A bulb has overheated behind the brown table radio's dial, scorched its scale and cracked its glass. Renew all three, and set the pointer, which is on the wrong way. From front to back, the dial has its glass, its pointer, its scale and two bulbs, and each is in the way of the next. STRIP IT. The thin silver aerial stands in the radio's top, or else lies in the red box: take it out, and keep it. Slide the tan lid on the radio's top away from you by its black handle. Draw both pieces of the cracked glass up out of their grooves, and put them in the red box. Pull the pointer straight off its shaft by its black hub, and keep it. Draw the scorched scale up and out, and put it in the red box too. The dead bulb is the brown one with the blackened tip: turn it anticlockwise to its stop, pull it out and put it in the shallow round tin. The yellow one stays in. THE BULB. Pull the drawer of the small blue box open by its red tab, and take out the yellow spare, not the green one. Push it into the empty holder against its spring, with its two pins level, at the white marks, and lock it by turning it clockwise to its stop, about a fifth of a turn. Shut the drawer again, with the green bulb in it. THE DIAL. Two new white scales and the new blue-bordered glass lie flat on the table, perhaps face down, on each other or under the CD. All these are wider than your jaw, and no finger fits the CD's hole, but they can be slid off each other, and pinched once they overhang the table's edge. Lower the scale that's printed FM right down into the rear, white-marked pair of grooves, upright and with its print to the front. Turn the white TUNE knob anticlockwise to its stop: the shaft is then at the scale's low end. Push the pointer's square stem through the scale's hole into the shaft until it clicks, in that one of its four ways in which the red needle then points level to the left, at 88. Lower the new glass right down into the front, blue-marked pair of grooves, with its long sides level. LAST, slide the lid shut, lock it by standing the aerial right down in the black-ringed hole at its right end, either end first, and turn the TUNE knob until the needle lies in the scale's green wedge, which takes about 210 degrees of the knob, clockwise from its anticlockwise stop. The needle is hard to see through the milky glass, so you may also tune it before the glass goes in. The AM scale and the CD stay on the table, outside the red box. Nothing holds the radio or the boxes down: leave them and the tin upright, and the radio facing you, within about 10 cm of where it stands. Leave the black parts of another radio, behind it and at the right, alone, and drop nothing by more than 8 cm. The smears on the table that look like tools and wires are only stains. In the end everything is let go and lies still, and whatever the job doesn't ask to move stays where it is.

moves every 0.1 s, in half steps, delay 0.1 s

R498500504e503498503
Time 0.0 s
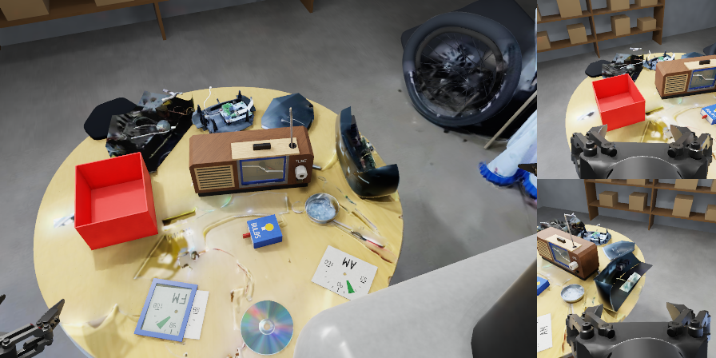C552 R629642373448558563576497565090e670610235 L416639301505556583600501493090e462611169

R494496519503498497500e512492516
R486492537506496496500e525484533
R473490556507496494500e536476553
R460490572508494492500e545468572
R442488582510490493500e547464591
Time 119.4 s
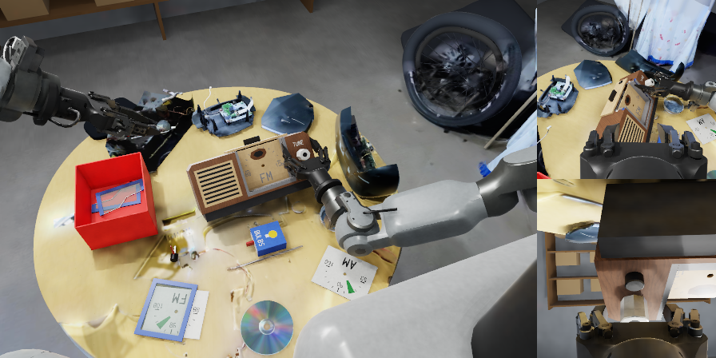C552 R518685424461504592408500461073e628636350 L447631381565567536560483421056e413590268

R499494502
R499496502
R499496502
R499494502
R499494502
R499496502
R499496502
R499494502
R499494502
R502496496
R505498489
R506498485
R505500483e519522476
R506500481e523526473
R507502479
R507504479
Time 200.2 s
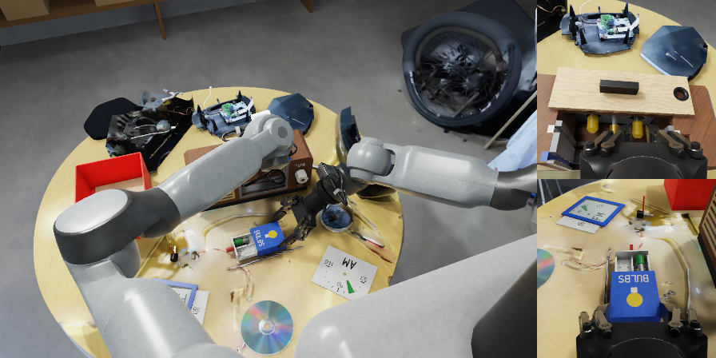C552 R504718369433571478468500595068e634642343 L504697418500582557596483524021e444620309

hold
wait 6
L505502478499496497500e491508490
L515504432499492493500e471520466
L525504393497490488500e460528447
L527502403496492489500e466522454
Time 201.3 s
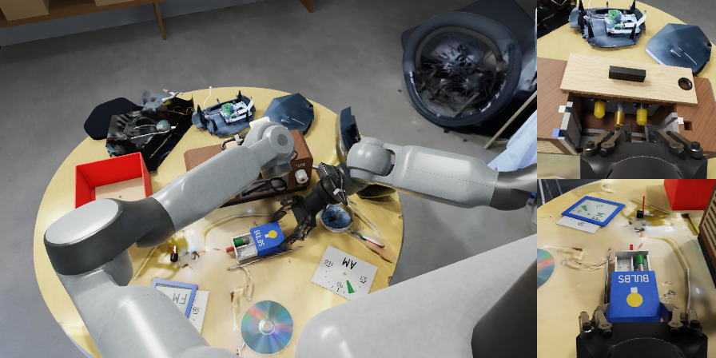C552 R504718369433571478468500595068e634642343 L504697406499582557593480530020e441622305

L521496452499498493500e485510478
L512496488
hold
hold
hold
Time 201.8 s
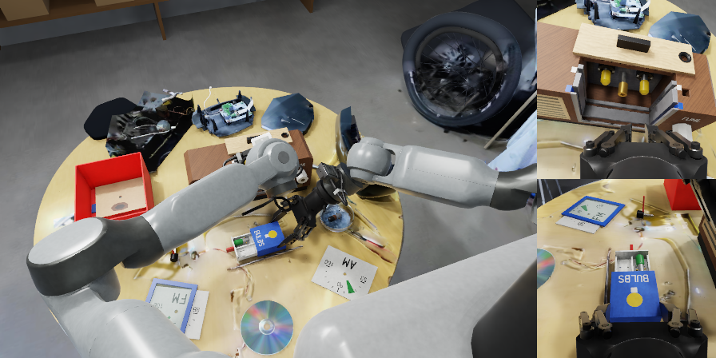C552 R504718369433571478468500595068e634642343 L506697400501583556592478531020e437625300

L501502498499496497500e501504498
L492504494496484489500e499516488
L479508489490470478500e496532474
L462514481485456469500e494546460
L447522470479444463500e495556447
L439530456474436456500e495560437
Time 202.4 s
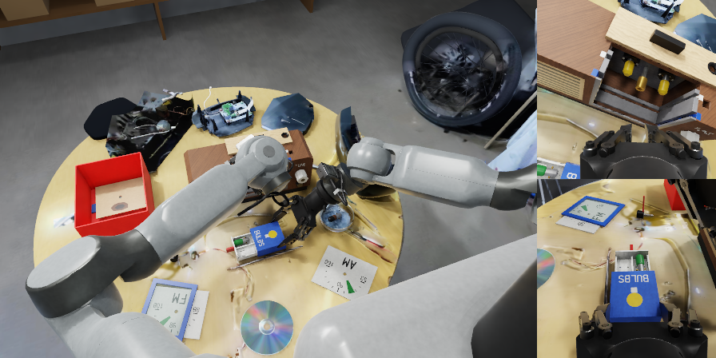C552 R504718369433571478468500595068e634642343 L501699396504588548572464560020e437633293

L433536440468430453500e495562428
L429538427464428453500e497560422
L434536416462430453500e499554419
L438530412461432454500e499546417
L447522411462438457500e502538422
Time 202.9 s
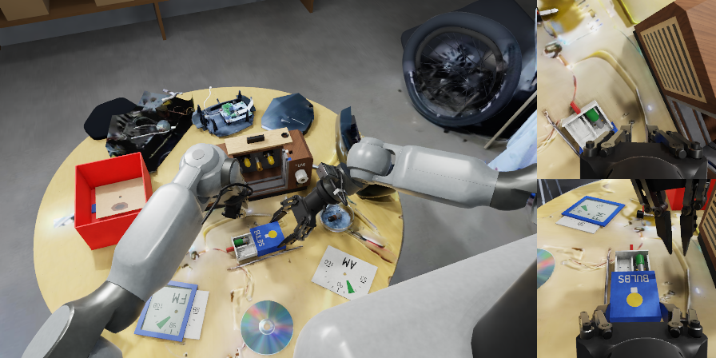C552 R504718369433571478468500595068e634642343 L485708376521595524505474597020e436646275

L457512420468448460500e501530428
L464506434473458466500e501522439
L474502449478470475500e502514455
L485500469487482485500e502508475
L491500490496492494500e500504489
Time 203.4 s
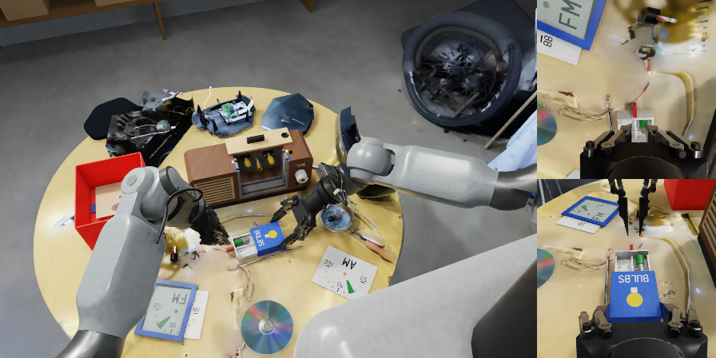C552 R504718369433571478468500595068e634642343 L478709361540591513469500595020e436652261

hold
hold
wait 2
L500512500
L500524500
L501532498
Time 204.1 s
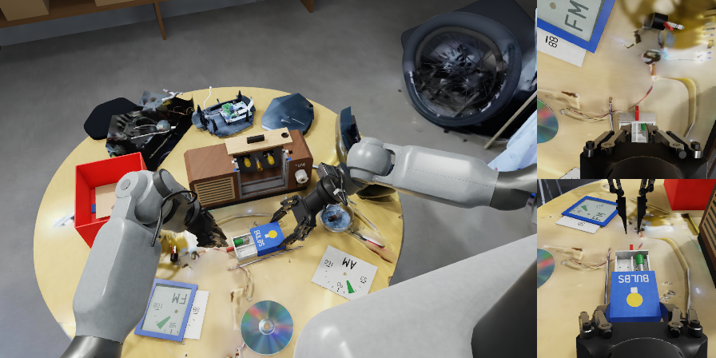C552 R504718369433571478468500595068e634642343 L477711360541590514468500595020e437653260

L503532499
L503532499e522520501
L503532499e524522500
L518524504
L525516509
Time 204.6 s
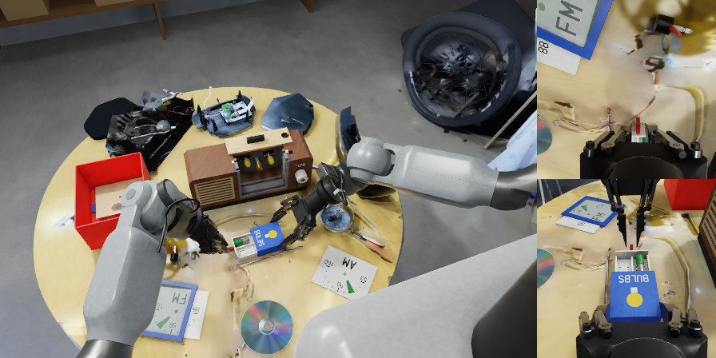C552 R504718369433571478468500595068e634642343 L478718361541590514468500595020e440656260

L538506512
L543502512
L546498516
L546498516
L539498515
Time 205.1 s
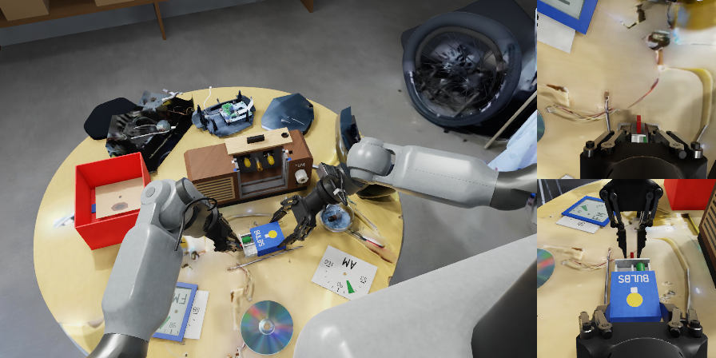C552 R504718369433571478468500595068e634642343 L487720363541590513467501595020e444659263

L532498512
L525496509
L521496507
L513496506
L509498504
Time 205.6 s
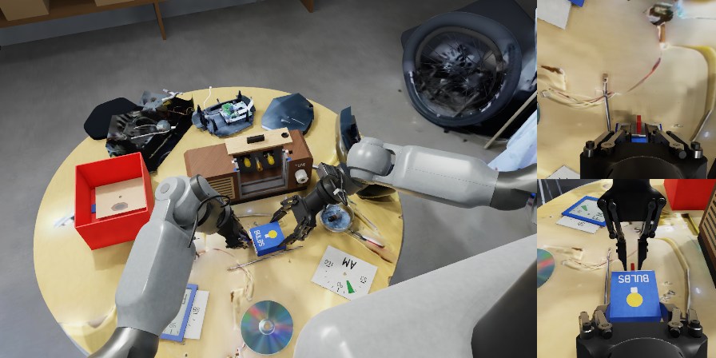C552 R504718369433571478468500595068e634642343 L492720365541590513468501595020e446660265

L497488501
L489478500
L487466499
L491460500
L498472504
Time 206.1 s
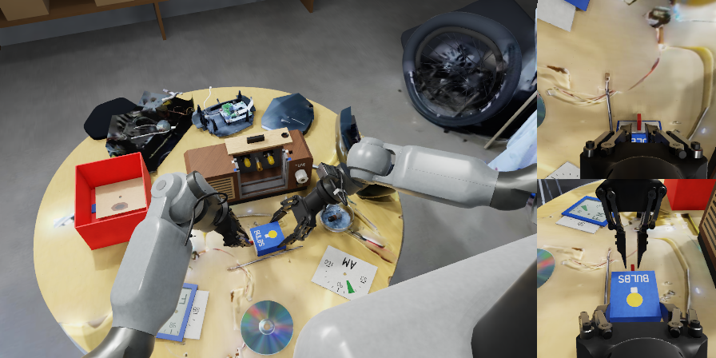C552 R504718369433571478468500595068e634642343 L490715364541590513468501595020e444659265

L500488504
hold
hold
R499500508500500500490
R496500514
R494500519
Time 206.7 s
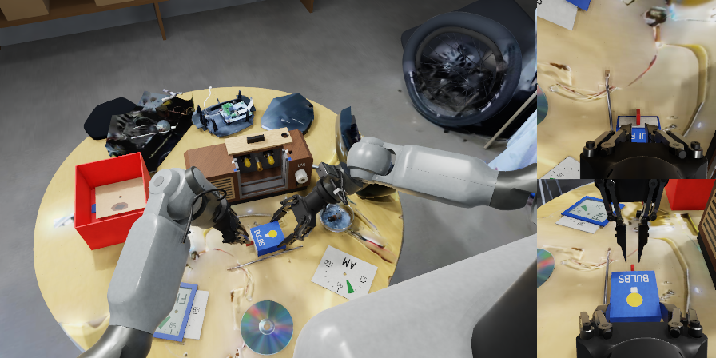C552 R504718371433571478468500595068e633642343 L490713365541590514468500595020e444658265

R492500518
R490500518
R490500518
R493500510500498500514
R497500503500498500511
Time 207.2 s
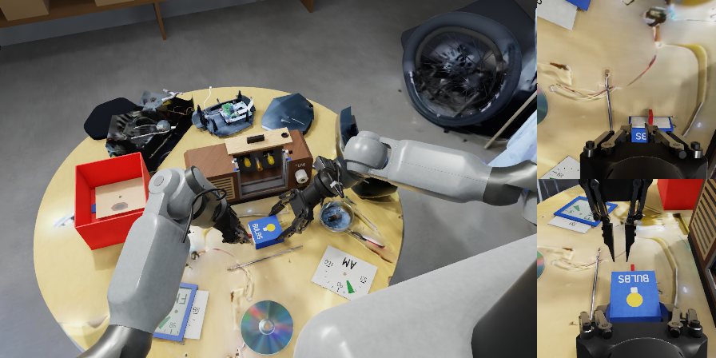C552 R503718375433571478468500595069e631642345 L490713365541590514468500595020e444658265

R496500498500500500508
R497500497
R497500497
R497500497
hold
R497478497
R497454497
R499444502502498501490
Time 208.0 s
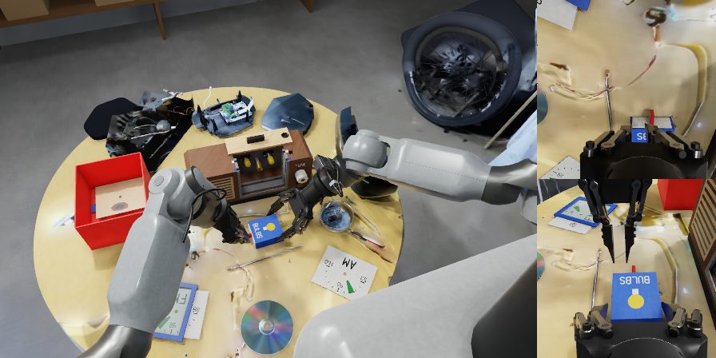C552 R502715374433571477468501595078e631641345 L490713365541590514468500595020e444658265

R500450509502500501490
R502456505500500500482
R500456504502500501487
R499456506502500501481
R500456504502500501487
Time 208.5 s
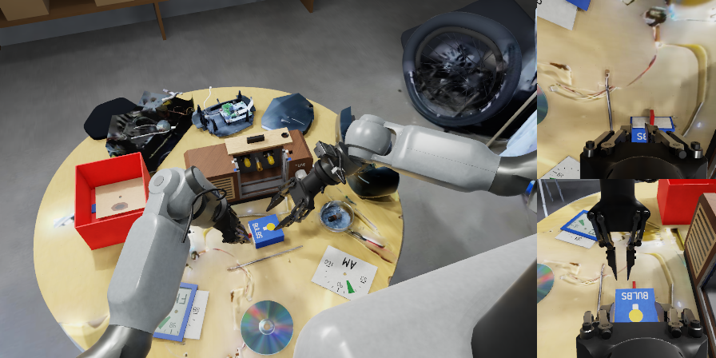C552 R502704374434571477468500595055e633638347 L490713365541590514468500595020e444658265

R500472504500500500492
R501486503
R501496503
R501498503
R501498503
R501496503
R501498503
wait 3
R522488520500504500500e517492496
R578460567500514500500e555472485
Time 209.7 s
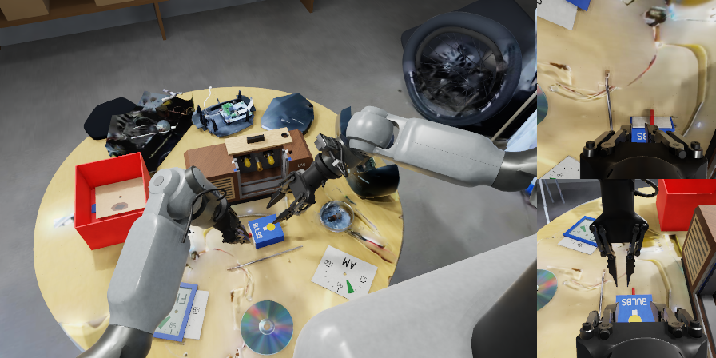C552 R503700375433571477468501595047e638634346 L490713365541590514468500595020e444658265

R647420617502526501500e598446471
R700384642504534500500e623424454
R717366633508536497500e624412441
R688374598510530498500e603420440
R626412557507518499500e565444456
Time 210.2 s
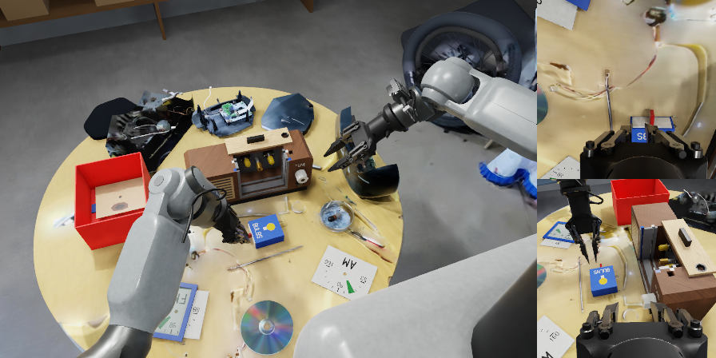C552 R545673403430571496492498600047e656622338 L490713365541590514468500595020e444658265

R556462522503508497500e529474480
R512492503
R499500497
hold
hold
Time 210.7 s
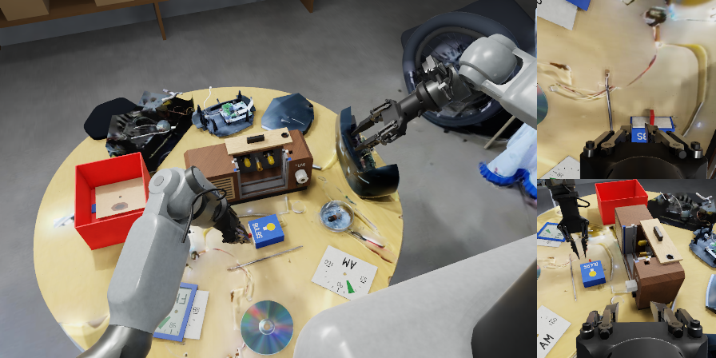C552 R552668405430572499496497600047e663616334 L490713365541590514468500595020e444658263

L500504500505500504500e499502493
L497510503516498514500e499506473
L496514500528498525500e499510447
L503504499539500530500e499512428
L518476499548502530500e498510416
L528448495553504528500e497504411
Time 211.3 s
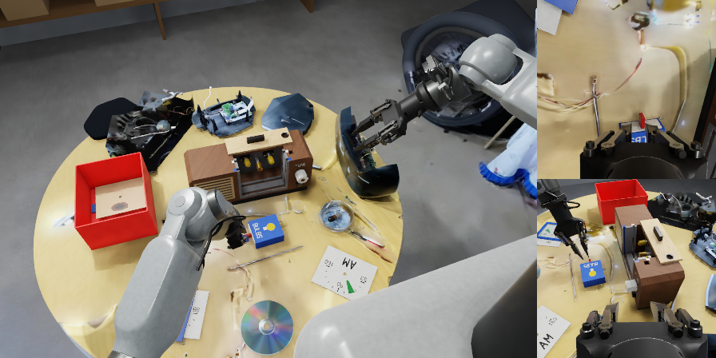C552 R552668405430572500496497600047e663616334 L489713368520589541469466589020e444660253

L539424491552504521500e497500418
L541422485542504514500e499496434
L530446487525504507500e498496460
L515478491510502502500e499498482
L499496497
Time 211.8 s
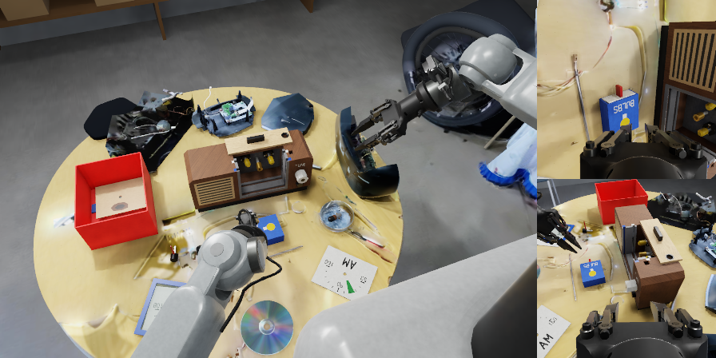C552 R552668405430572500496497600047e663616334 L496698367512574566477437574020e443660239

hold
hold
L499502497
L499502497
L498502499
L496504498
L496504498
L498502499
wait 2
L496504505502500501500e502500496
L489508521507496503500e507506499
L479514543516492507500e518514504
L476518559522490510500e528522506
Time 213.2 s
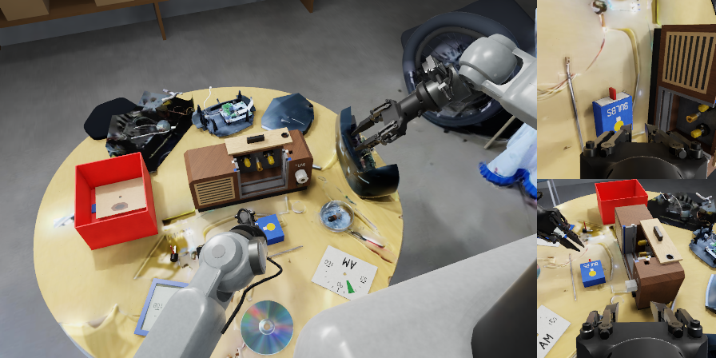C552 R552668405430572500496497600047e663616334 L493698372507569572477431569020e446662240

L477524566525488513500e537526510
L480524570530488517500e543530512
L488524567533490519500e547530512
L499520561534494522500e550530511
L515516550533498523500e553528513
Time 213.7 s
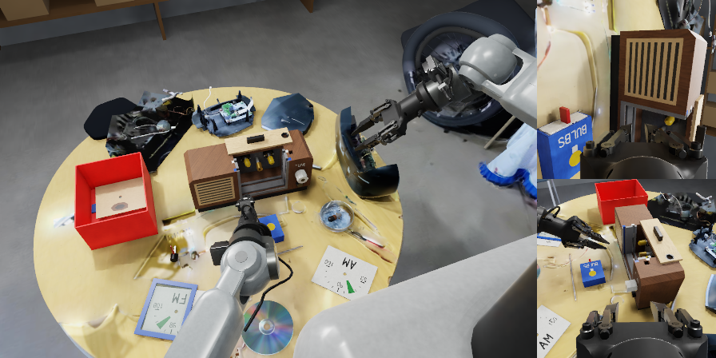C552 R552668405430572500496497600047e663616334 L489700391490543590485410542020e456668242

L533510539534500522500e553526513
L549506528534504522500e554524511
L562502518532506521500e552522512
L566502509527508518500e546516509
L563502501521510516500e538512508
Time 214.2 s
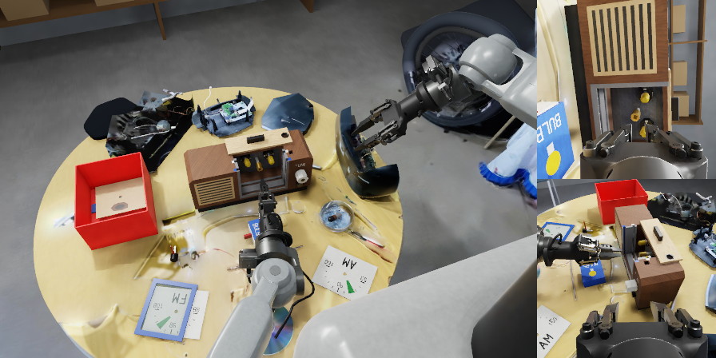C552 R552668405430572500496497600047e663616334 L502697398489510599505401511020e468674245

L549502498515508511500e527508503
L530504496508504506500e516506503
L514504498e508502501
L503506499
hold
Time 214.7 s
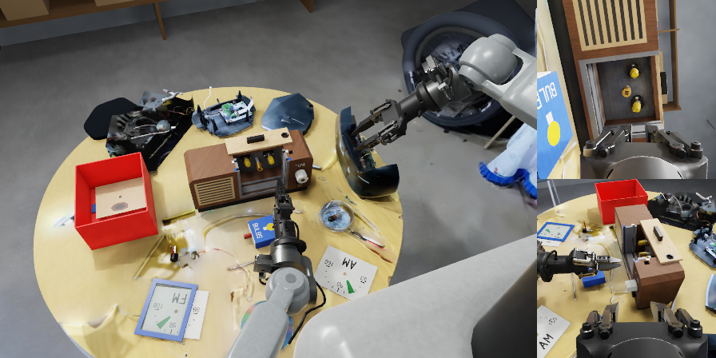C552 R552668405430572500496497600047e663616334 L509697398492502600510401503020e473675247

hold
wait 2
L498500510
L496500520
L492498529
L489498530
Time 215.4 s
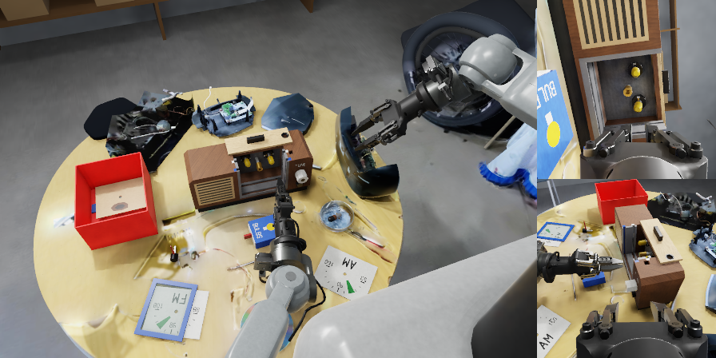C552 R552668405430572500496497600047e663616334 L509697401492502600510401503020e473675249

L489500530
L490500528
L490498528
L489498530
L489498530
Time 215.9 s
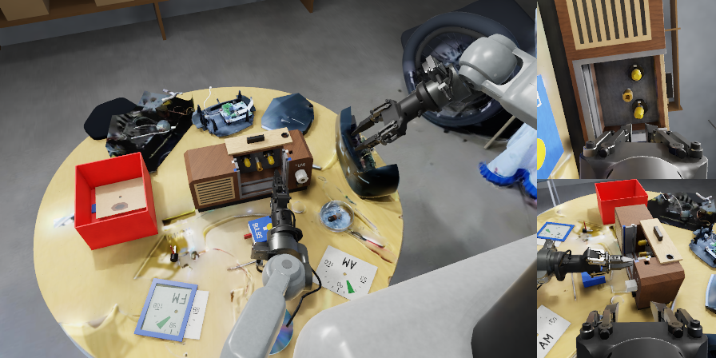C552 R552668405430572500496497600047e663616334 L507697408492502600510401503020e474675254

L489498530
L490498528
L490498528
L490498524
L490498522
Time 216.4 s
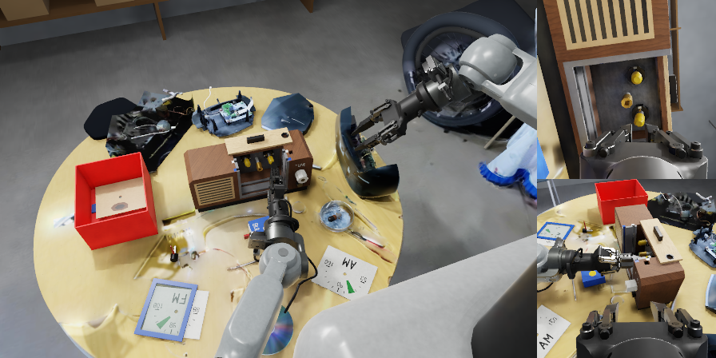C552 R552668405430572500496497600047e663616334 L505697414492502600511401503020e475675260

L494498519
L495496517
L495494511501500498495e487494514
L496492505501500498495e483494510
L497494501499500502493
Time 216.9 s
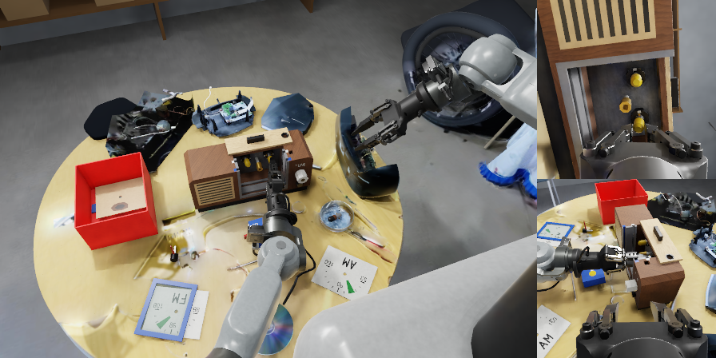C552 R552668405430572500496497600047e663616334 L504697417492502600510401503017e475674263

L499496502500500500493
L499496502500500500494
L497498501502500501495
L499498502500500500495
L498498505500502500506
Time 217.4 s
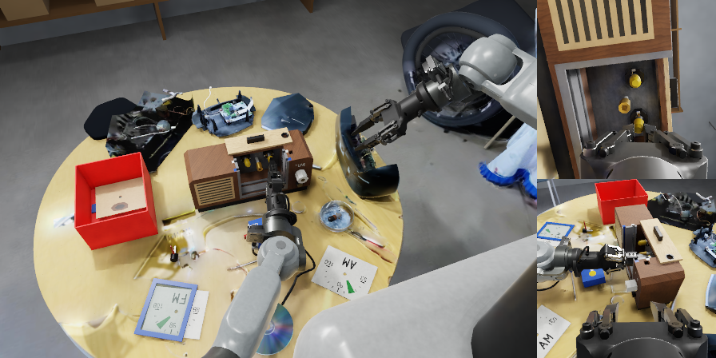C552 R552668405430572500496497600047e663616334 L504697417492502600510401503015e473674263

L497498507
L496498509
L495498511
L497498507495502515500
L498498505491502531500
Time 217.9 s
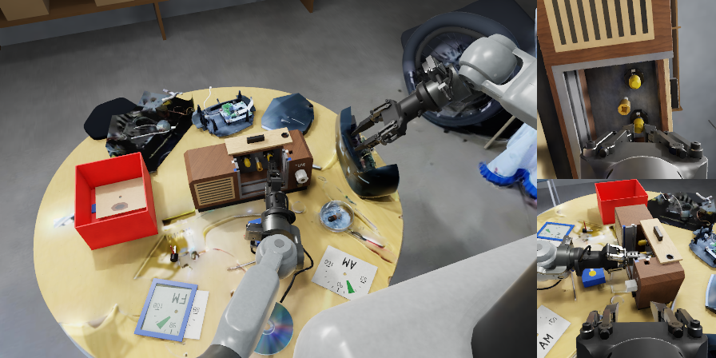C552 R552668405430572500496497600047e663616334 L504697418493503600514401504015e472673265

L498498504491500535500
L499498502491500535500
L500498500490500537500
L500498500490502537500
L500498500491502535500
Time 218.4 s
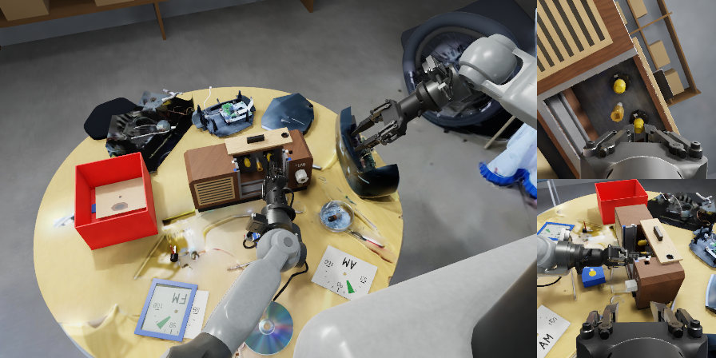C552 R552668405430572500496497600047e663616334 L503697419491509599546412512015e465669269

L499498502491500535500e491492511
L499498502491500535500e496496509
L499498502491500535500
L499498502490500537500
L500498500491500535500
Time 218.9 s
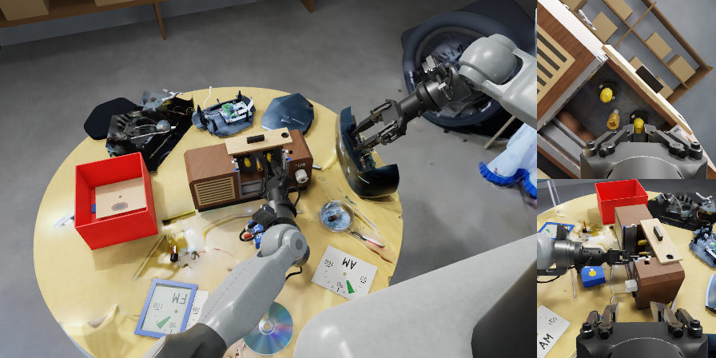C552 R552668405430572500496497600047e663616334 L503697419487514598573434519015e462667273

L500500500491502535500
L499500502490502537500
L499500502490500537500
L500498500490500537500
L500500500488500536500
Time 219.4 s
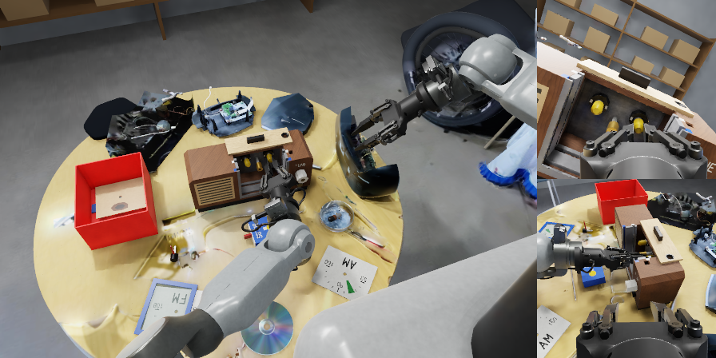C552 R552668405430572500496497600047e663616334 L503696419482517597590464523015e459663279

L499500502489500535500
L499500502491500535500
L499500502490500537500
L501500498495500522500
L502500496499500506500
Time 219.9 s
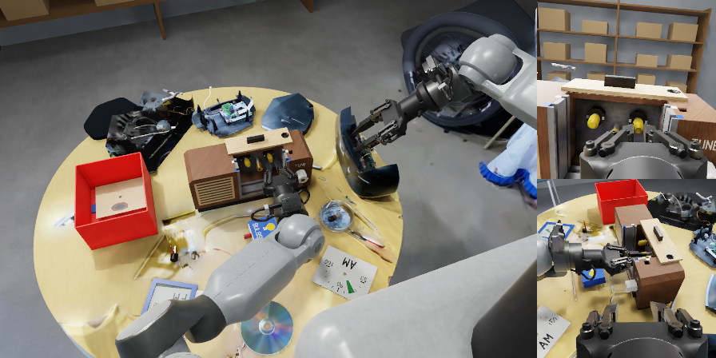C552 R552668405430572500496497600047e663616334 L503696419476519595596492525015e459660284

hold
hold
L499500497500500500514
L499500497500500500509
L498500499500500500505
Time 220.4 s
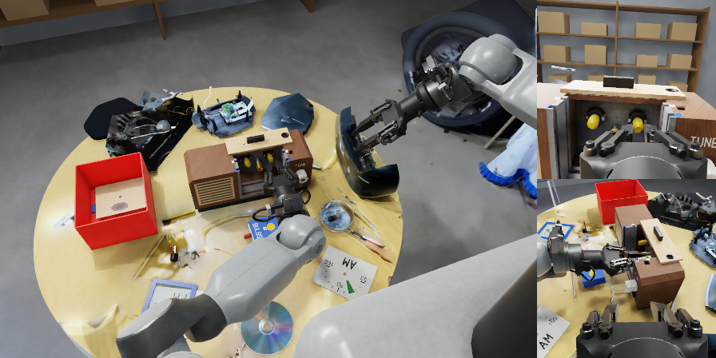C552 R552668405430572500496497600047e663616334 L504696418477519595597493525024e459660285

hold
hold
hold
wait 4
L509502469e492504483
L525500408e478512451
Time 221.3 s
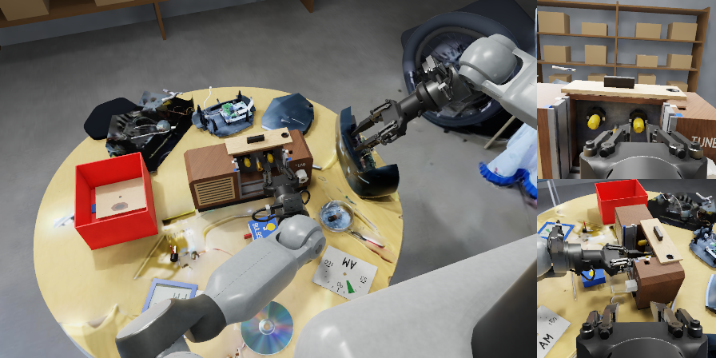C552 R552668405430572500496497600047e663616334 L503696416476518595596493526024e458661283

L534502388e476514441
L529502434e487508466
L511496485
L498494504
L497496503
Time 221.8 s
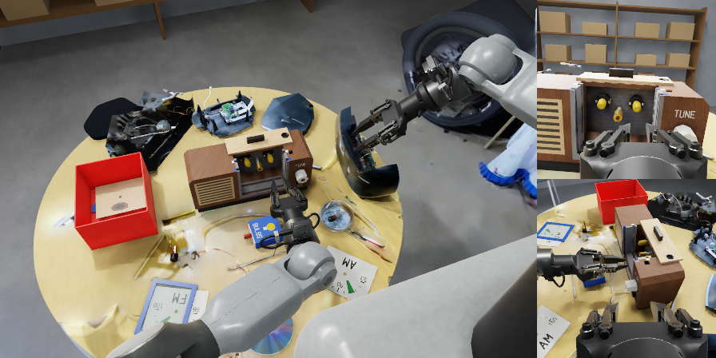C552 R552668405430572500496497600047e663616334 L508697402477519595597493525024e455662276

L497496503
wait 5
L502494501502508505500e483490499
L503484497510528517500e446466494
L505482483515552531500e404436484
L501498452512566538500e383410473
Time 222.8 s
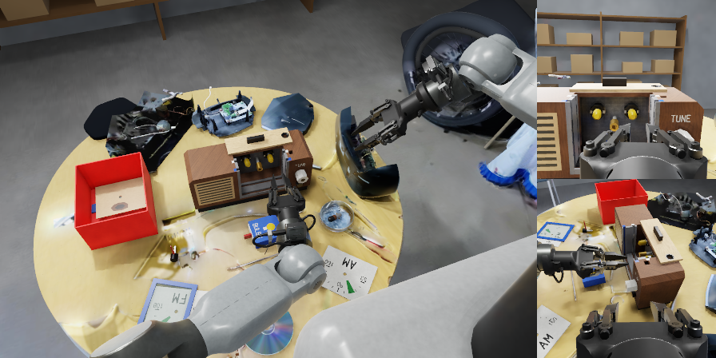C552 R552668405430572500496497600047e663616334 L508693402495511599600503505024e446655274

L497518422505566539500e387400463
L492530409499556532500e409410462
L494526430496536520500e447440472
L498512469499514508500e479476489
L506500492
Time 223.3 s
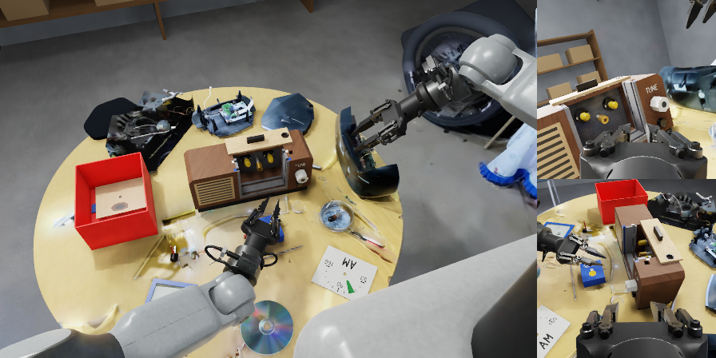C552 R552669405430572500496497600047e663616334 L506698386531513594591526467024e426638267

L508500497
L505502498
L505502498
L505502498
L505502498
L505502498
L505502498
hold
